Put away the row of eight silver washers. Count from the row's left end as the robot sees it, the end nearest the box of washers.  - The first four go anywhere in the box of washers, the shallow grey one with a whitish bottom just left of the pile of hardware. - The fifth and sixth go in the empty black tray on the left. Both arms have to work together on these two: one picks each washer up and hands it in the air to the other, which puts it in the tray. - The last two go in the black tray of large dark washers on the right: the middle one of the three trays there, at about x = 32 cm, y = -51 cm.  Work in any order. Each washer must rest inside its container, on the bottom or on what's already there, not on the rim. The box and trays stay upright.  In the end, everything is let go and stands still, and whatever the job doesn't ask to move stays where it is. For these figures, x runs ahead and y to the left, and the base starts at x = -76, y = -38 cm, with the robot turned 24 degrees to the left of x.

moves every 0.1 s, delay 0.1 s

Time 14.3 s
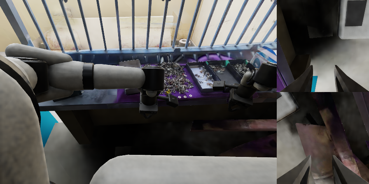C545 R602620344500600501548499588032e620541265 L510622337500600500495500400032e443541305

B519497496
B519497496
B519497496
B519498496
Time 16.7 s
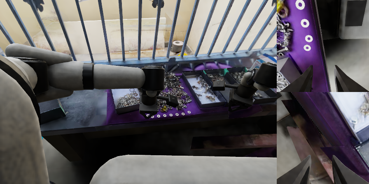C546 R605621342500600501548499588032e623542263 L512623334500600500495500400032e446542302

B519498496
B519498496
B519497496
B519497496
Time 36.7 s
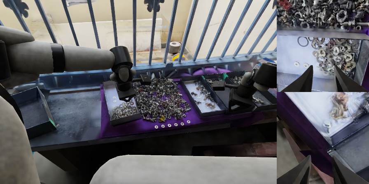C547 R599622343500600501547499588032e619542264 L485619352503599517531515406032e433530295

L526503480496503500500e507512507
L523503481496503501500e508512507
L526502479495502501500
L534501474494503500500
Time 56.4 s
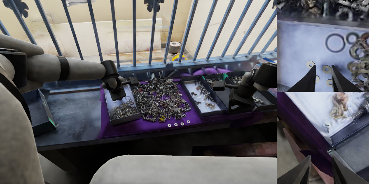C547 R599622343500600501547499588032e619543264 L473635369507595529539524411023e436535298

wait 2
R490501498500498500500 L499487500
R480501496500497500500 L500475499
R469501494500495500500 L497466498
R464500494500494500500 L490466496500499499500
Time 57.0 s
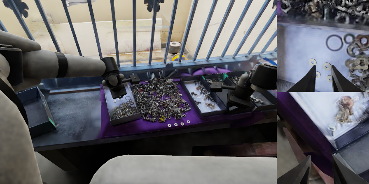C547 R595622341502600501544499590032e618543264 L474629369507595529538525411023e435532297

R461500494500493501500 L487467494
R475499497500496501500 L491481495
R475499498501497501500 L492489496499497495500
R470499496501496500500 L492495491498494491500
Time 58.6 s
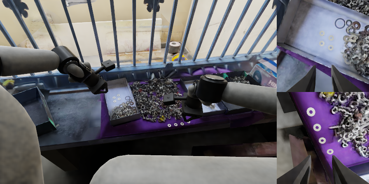C547 R548624332500600500519500598032e605551282 L459614361531589533566505425023e419521278

R461505494501494500500 L488498490499493489500
R469511496501496501500 L484498489499491487500
R479516501 L483497488499489484500
R491518501 L480497486499488483500
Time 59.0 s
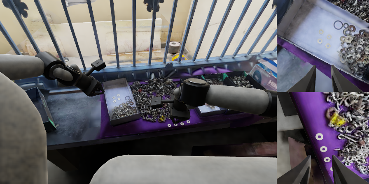C547 R536627331500600501513499599032e599555287 L455612358542583537574492433023e416521272

R495517497 L480498486499489484500
R498508501 L481497486499489484500
R499503501 L482497486499489483500
L480497486499489484500
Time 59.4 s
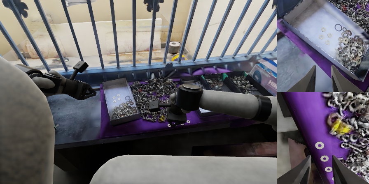C547 R535632330501600500515500599032e597558288 L448611354554572544580474445023e413520264

L480498486499489484500
Re499496503 L480498487499488484500
Re499495503 L479498486499488484500
L478499485499488484500
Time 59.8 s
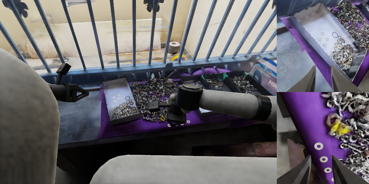C547 R535633330501600501514499599032e597558288 L442608350562558553579455458023e411519258

L477500486499489485500
L485501490499493491500
L488501491499494493500
L489498492500494491500
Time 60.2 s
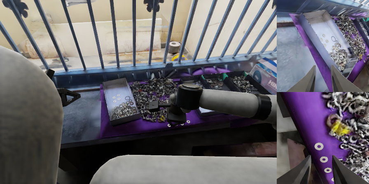C547 R535632331501600501514499599032e597557288 L435607346564548560574441468023e411518255

L488500491499494491500
L488502492499495493500
L491500494500495494500
L491500494500495495500
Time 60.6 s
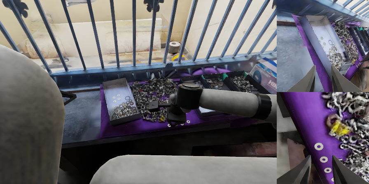C547 R535632330500600501514499599032e597557288 L432606344564541565569433474023e410518254

L491500493499496495500
L492500494500496495500
L493501495500497496500
L495502495
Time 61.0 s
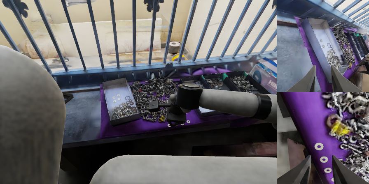C547 R535632330500600501514499599032e597557289 L429605343564537568566428477023e410518253

Re499495502 L497501497
Re499495502 L498501498
L498501498
L498501498
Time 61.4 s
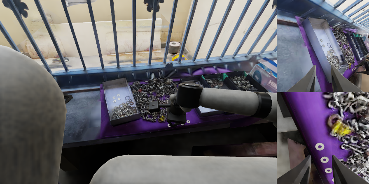C547 R535633330501600501514499599032e597556289 L429605342563536568565428478023e410518253

L498501498
L498500499
hold
hold
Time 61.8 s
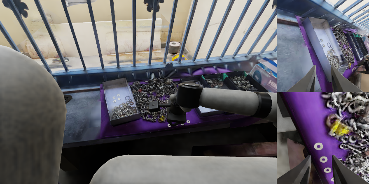C547 R535633331501600501514499599032e597556289 L428606342563536568565427478023e410518253

hold
hold
hold
R498504500
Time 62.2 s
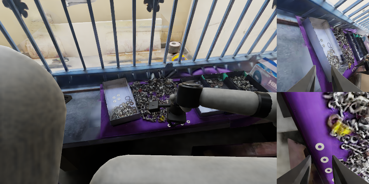C547 R535633330500600501514499599032e597556289 L428606342563536568565427478023e410518252

R495507498
R496506497
R498507496
R500508498
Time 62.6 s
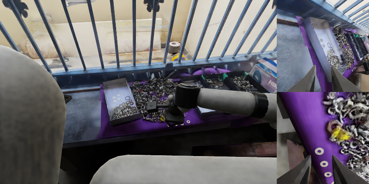C547 R533634331500600501514499599032e596557290 L428606342563536568565427478023e410518252

R499510497
R499507497
R500506498
R501505500
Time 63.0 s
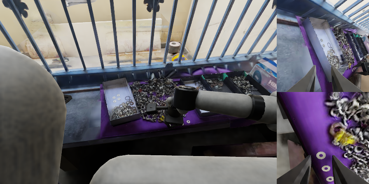C547 R533636330500600501514499599032e595559289 L428606342563536568565427478023e410518252

R501506500
R501505499e499497502
R500503499e499497502
R501501498
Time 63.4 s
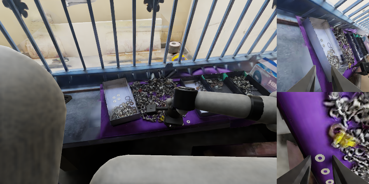C547 R533637330500600502514498599032e595559290 L428606342563536568565427478023e410518252

hold
R501502498
R501502498
R501501499
hold
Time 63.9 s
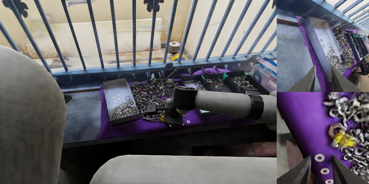C547 R533637330500600502514498599032e595558290 L428606342563536568565427478023e410518252

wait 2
R500501499
R500502499
R500502500500500500478
R500502499500500500478
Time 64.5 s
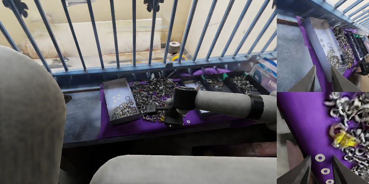C547 R533637330500600501514499599026e595558290 L428606342563536568565427478023e410518252

R501500502502500499488
hold
hold
hold
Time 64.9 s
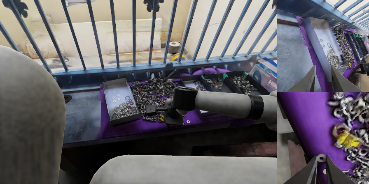C547 R533637329500600500514500599013e595558290 L428606342563536568565427478023e410518252

R500488502502499502505 L501501500
R500476502503498505500 L502502500
R494466503504498507500 L503503500
R491463506504500507500 L504504500
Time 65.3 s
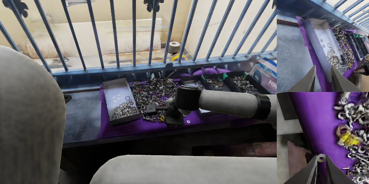C547 R531634328497600501511499599013e597557289 L428605342563536569565428478023e410518252

R486464505503499508500 L504504500
R477477505503499508500e498493505 L505504500
R470489505503499507500e489502510 L505505500
R463492508504498507500 L506506500
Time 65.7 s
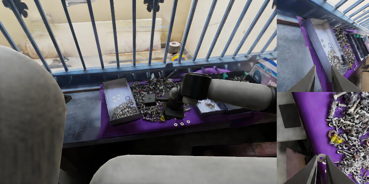C547 R525622330487599507511495599013e599553288 L428606342563536569566428478023e410518253

R472494504502498505500 L506505500
R474497505502499506500 L506505500
R468497507503499507500 L506505501
R462497507503499508500 L508506501
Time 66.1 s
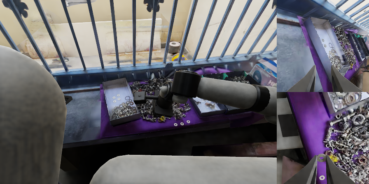C547 R514621332479597510508492599013e594557292 L428607342562536569566428478023e410519253

R472496505502499506500 L507505500
R474496508503499506500e487505507 L508505500
R467496509504499507500e483507509 L508505501
R461495507503499508500 L510506501
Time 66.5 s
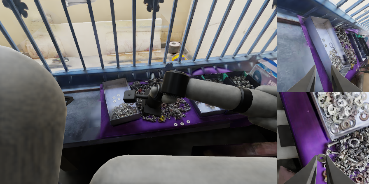C547 R502621334472595512508489599013e588563294 L429608342562537569566428478023e410519253

R471495503502498506500 L508505500
R473497504502499506500 L508505500
R468497507503499507500 L508504500
R461497508503499508500 L509505501
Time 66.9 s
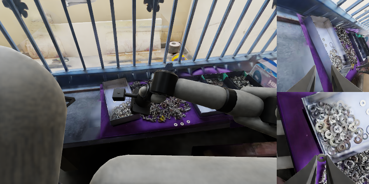C547 R490620335464592514506487599013e581566297 L430609343562537569566428478023e410520254

R472494506503499506500 L508504500
R473494507503500506500 L507504500
R468495509504499507500 L507504500
R461496508503499508500 L508505500
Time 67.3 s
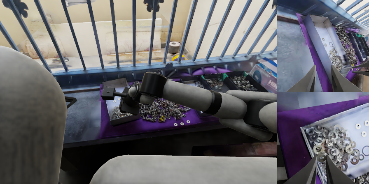C547 R479620337457589517505484599013e574571298 L431610343562536569566428478023e410521254

R473494505502499506500 L507504500
R474495505503499506500 L507504500
R468495509504500507500 L506504500
R462497508503499508500 L507504500
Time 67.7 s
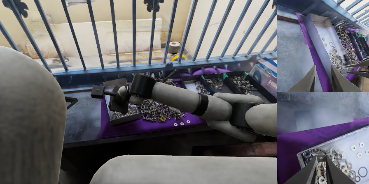C547 R467620339449584519504481598013e567574299 L432611343562536569566428478023e410521255

R472493504502499506500e484502503 L506504500
R476494505502500505500 L506503500
R474496505502499506500 L507503500
R473495505502499506500 L507503500
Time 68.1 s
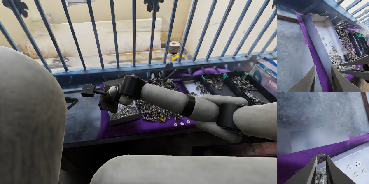C547 R457619341444580521505478598013e561576299 L433611343562536569566428478023e410521255

R478495504502500505500 L507503500
R483496504502500504500 L506503500
R490496503501500503500 L506503500
R492497504 L506503500
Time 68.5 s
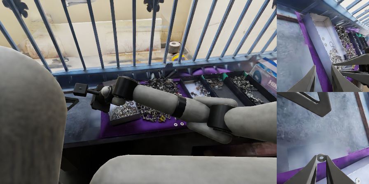C547 R448619342439576521504477597013e555577299 L433611343562536569566428478023e410522255

R491497504501501502500 L505502500
R490496503502500503500 L502502500
R490496503502500503500 L501501500
R492498504 L501501500
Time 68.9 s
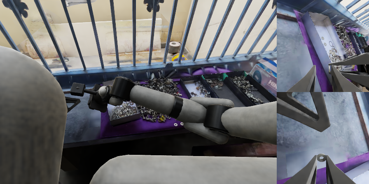C547 R445618343437574522504475597013e553578299 L435612343563536569566428479023e410522256

R491497504501501502500
R493496503
R496497503
R498497503
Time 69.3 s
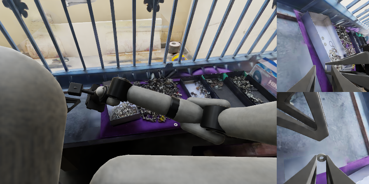C547 R442618343436574522505475597013e551578299 L435612343562537569566428479023e410522256

R499497503
R499497503
R499497503
R499498501
hold
